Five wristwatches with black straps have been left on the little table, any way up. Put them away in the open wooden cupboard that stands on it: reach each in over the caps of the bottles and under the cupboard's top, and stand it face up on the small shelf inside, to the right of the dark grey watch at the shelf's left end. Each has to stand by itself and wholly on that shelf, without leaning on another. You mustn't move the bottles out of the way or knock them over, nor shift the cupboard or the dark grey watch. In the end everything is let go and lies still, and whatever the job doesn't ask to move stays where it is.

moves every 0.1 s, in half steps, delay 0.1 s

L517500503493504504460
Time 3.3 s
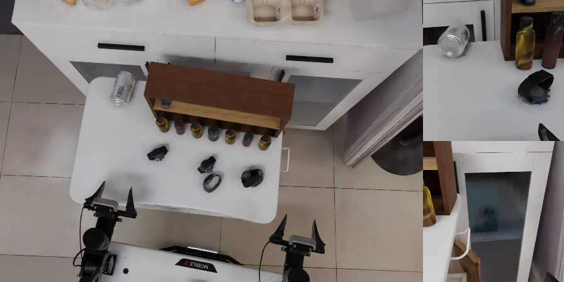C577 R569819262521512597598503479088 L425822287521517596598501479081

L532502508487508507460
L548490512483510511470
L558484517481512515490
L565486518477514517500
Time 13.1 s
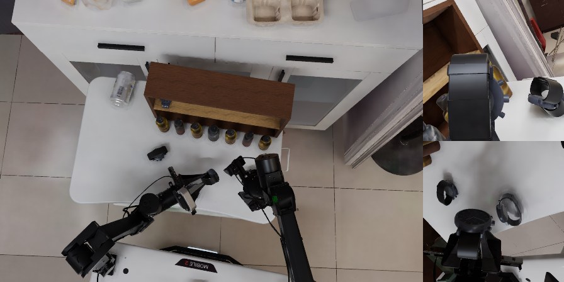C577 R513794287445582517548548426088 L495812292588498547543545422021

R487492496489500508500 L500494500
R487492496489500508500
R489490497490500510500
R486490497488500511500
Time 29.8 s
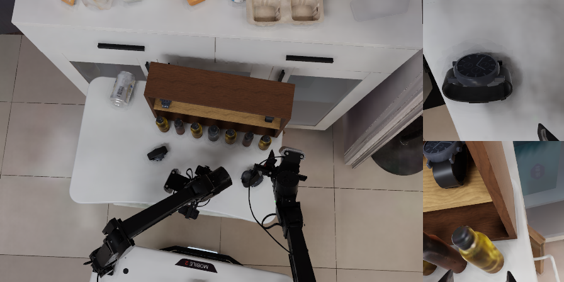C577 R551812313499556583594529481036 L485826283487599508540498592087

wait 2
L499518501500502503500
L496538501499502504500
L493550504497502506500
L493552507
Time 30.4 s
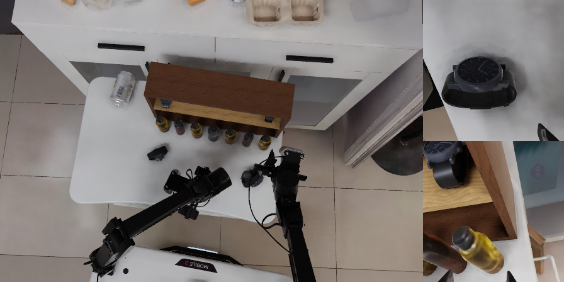C577 R551812313499556583594529481036 L484831283485599507539500592087

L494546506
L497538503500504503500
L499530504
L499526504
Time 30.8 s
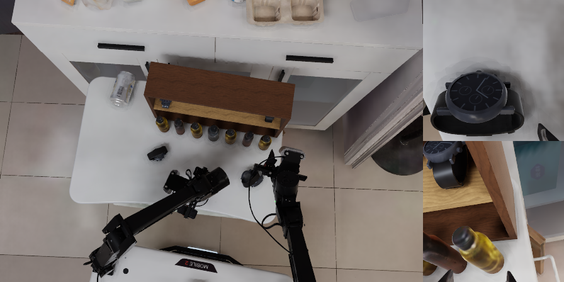C577 R551812313499556583594529481036 L483838283485599506540501592087

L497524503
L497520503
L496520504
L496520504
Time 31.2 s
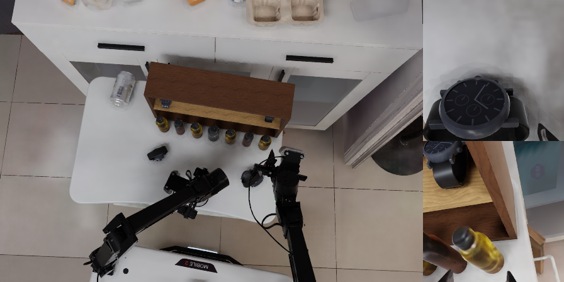C577 R551812313499556583594529481036 L483841283485599506540500592087

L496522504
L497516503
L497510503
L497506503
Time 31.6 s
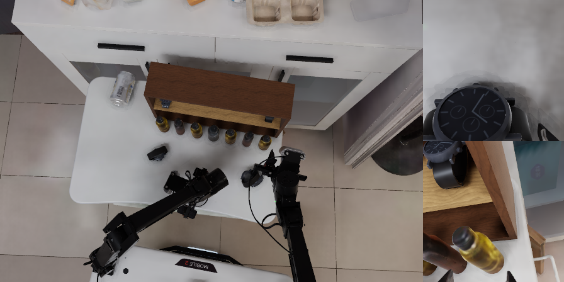C577 R551812313499556583594529481036 L483843283485599506540500592087

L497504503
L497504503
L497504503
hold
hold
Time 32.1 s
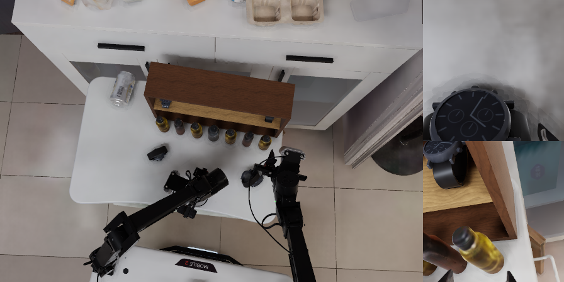C577 R551812313499556583594529481036 L483844284484599506541501591087

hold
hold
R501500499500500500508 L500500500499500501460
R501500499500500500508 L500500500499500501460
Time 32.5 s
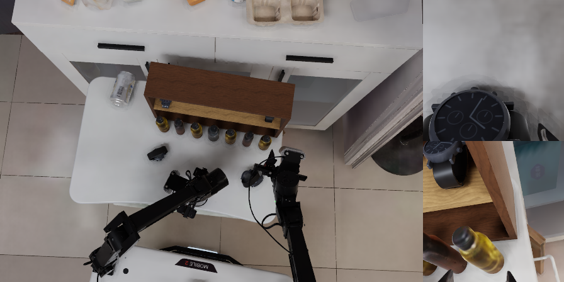C577 R551812313499556583594529481041 L483844284484598506541501591072

R500500500500500500505 L499498499500500500460
L499500499500500500460
L499500499500500500460
L499500499500500500460
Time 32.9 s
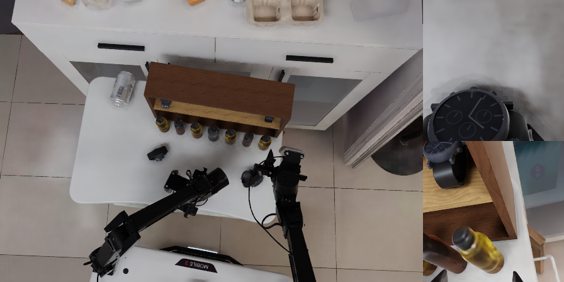C577 R551812313499556583594529481044 L483844284484598506541501591071

R497502494494498508500 L500482497
R496506490488498514500 L500466497
R489508483481494521500 L501448504504502501490
R490510479477494528500 L503438509507506502490
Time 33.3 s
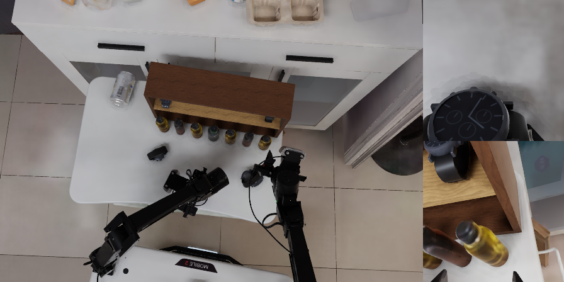C577 R550813312495561579592534480044 L483839284483598506541501591071

R488512473473494532500 L498444521515516507490
R485516473471494533500 L495454532522522512490
R484518471468492533500 L494462542528528515490
R485520470468492533500 L493464548529530516490
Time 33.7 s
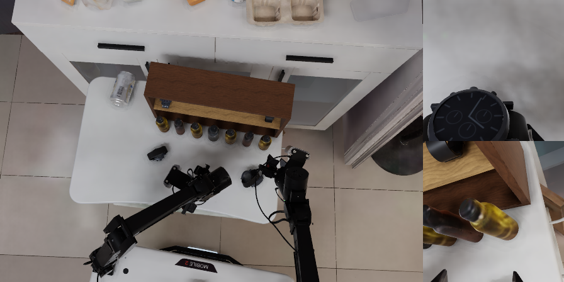C577 R548814307478571566583550474044 L482831290477595522554494584071

R485518470468494533500 L496464551531530515490
R485516470468494533500 L499462554532532513490
R485516470470494535500 L499460554535532513490
R485514470470494535500 L496462554534532515490
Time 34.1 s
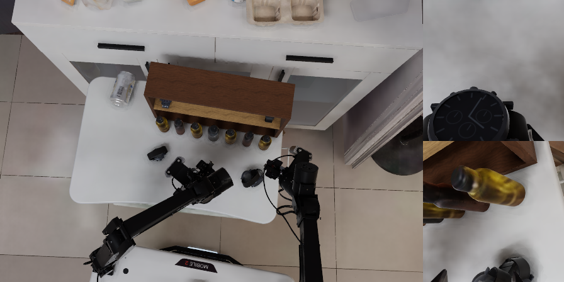C577 R547816303464576554574559467044 L481826297475588540568486572071

R482514470470492535500 L498460555534532515490
R482512470470492535500 L499460557535530513490
R484512469470492535500 L498458558537530515490
R484510469470494535500 L498458558537530515490
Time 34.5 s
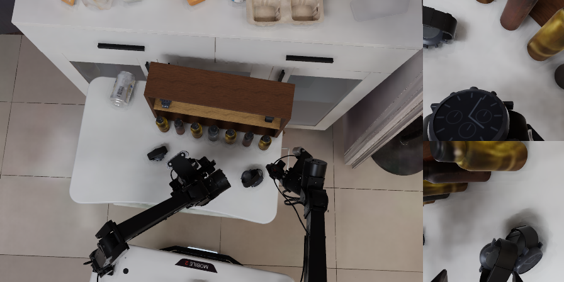C577 R546818299448576539562565457044 L480821305477577560583483554071

R482510467470494535500 L500454558537530515490
R482508467470492535500 L500452558537530512490
R484508469471492536500 L502452557537530512490
R482506467471492536500 L503450558538530513490
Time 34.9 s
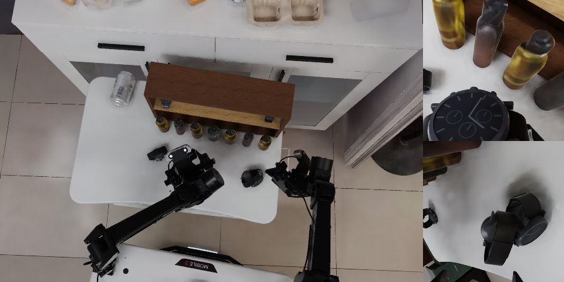C577 R544820293431569523549567445044 L478816315485561578594484530071

R482504467472494535500 L505448557538530513490
R484502469472494535500 L505446557538530513490
R486500474477494531500 L503444555538530511490
R486498477481496527500 L505444554538530511490
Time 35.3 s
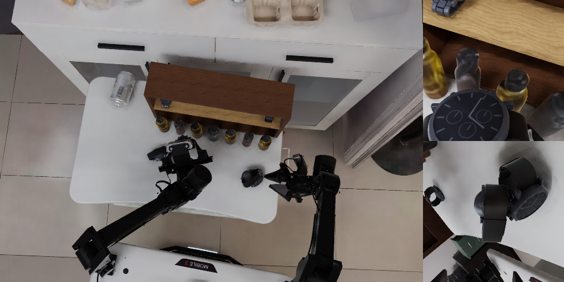C577 R543821289421560512540566436044 L477811323494546589599490512071

R489494486490498518500 L509444552537532509490
R492492491496500513500 L510446548534530509490
R493492496497500508500 L511452534525522503490
R493494496498500507500 L512458527523518500490
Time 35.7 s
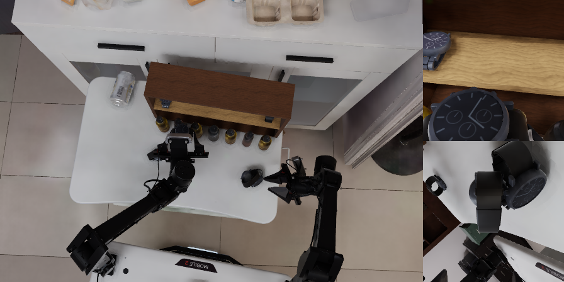C577 R543821288418556509537565434044 L476807331506532595600498494071

R493494496498500507500 L512462524518514499490
R494494497498500507500 L511464526517512497490
R494496497 L509470524514510497490
L511474517513508496490
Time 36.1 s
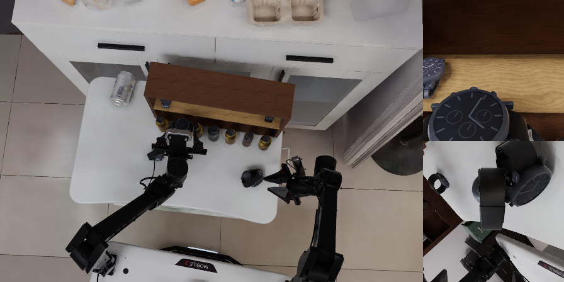C577 R542820288416554509536566434044 L477804334512526596599502488071

L511476514511506495490
L511476517509506494490
L511478520509506494490
L512476519509504494490
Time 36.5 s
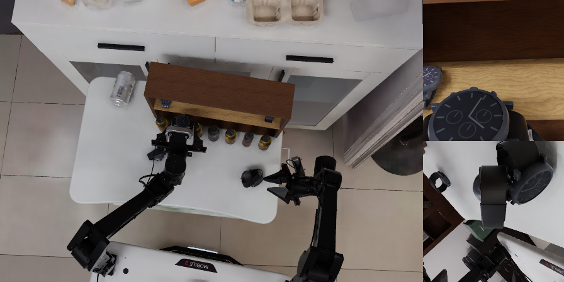C577 R542820288416554509535566434044 L477804336514525596599503485071

L511476512507504493490
L510474507507504493490
L508476506507502493490
L510476504507502493490
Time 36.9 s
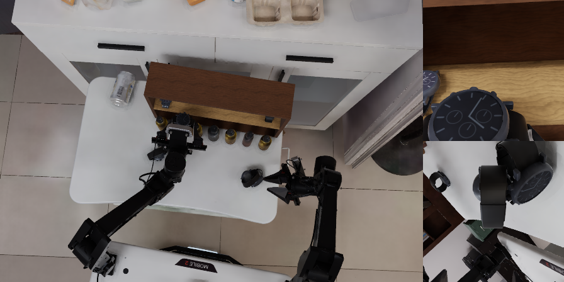C577 R542820288416554509535566433044 L477804337514525596599503485071

L508476506507502493490
L507476504507502493490
L507482504506502494490
L504488501
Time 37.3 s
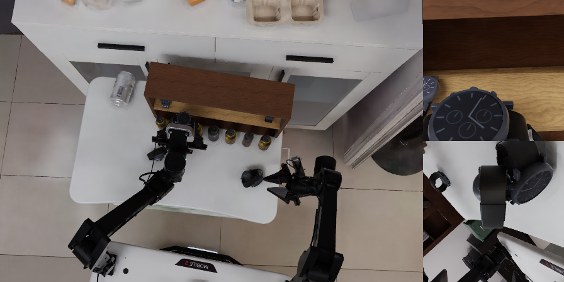C577 R542820288416554509535566433044 L478802338515522596599501484071

L503492500
hold
hold
L504506518
L506514535
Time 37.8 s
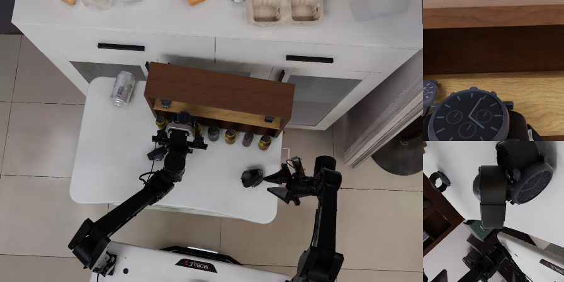C577 R542820288416554509535566433044 L479802340516521597599500484071

L506524550
L506524550
L508518543501500499490
L505512526
